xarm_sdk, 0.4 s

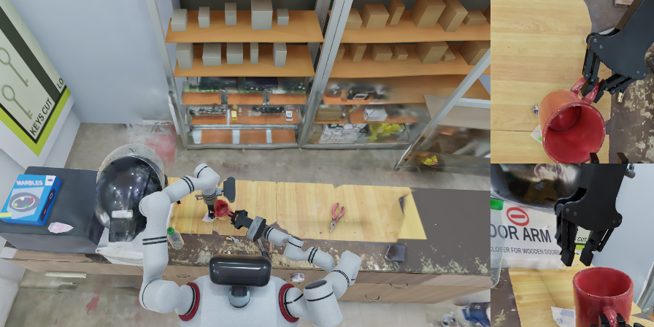R 396 50 114, 52 80 -31, 85 -44 29, 10. L 383 129 159, 1 0 -100, -100 -2 -1, 24. Camera -138 -9 1342, 55 0 -83, 2 -100 1
right.set_servo_cartesian([395.8, 50.2, 114.3, 136.8, -64.8, 102.9])
right.set_gripper_position(131)
left.set_servo_cartesian([383.0, 129.2, 159.4, -179.7, -0.1, -88.7])
left.set_gripper_position(323)

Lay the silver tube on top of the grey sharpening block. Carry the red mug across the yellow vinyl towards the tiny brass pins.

right.set_servo_cartesian([393.7, 21.9, 103.2, 117.3, -51.6, 117.6])
right.set_gripper_position(0)
left.set_servo_cartesian([382.9, 129.0, 159.6, -179.7, -0.2, -88.7])
left.set_gripper_position(327)
